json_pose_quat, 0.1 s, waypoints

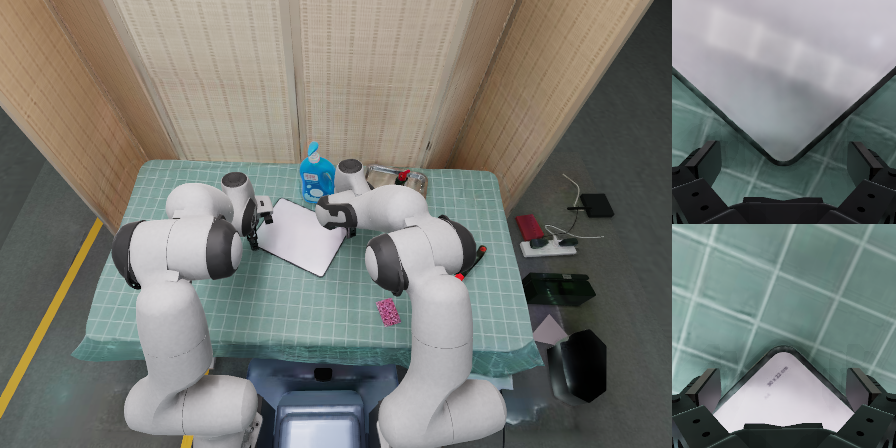R 630 -57 27, -1 0 -100, -94 -34 1, 85. L 567 265 26, 0 0 -100, -94 -34 0, 85. Camera -86 -21 1189, 53 0 -85, 3 -100 2
{"right": {"position": [0.630, -0.057, 0.027], "rotation": [0.001, 0.820, -0.573, -0.003], "gripper": 0.085}, "left": {"position": [0.567, 0.265, 0.026], "rotation": [0.001, -0.819, 0.574, 0.002], "gripper": 0.085}}

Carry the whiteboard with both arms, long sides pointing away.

{"right": {"position": [0.631, -0.059, 0.012], "rotation": [0.003, 0.816, -0.578, -0.001]}, "left": {"position": [0.566, 0.266, 0.011], "rotation": [-0.002, -0.816, 0.578, -0.001]}}
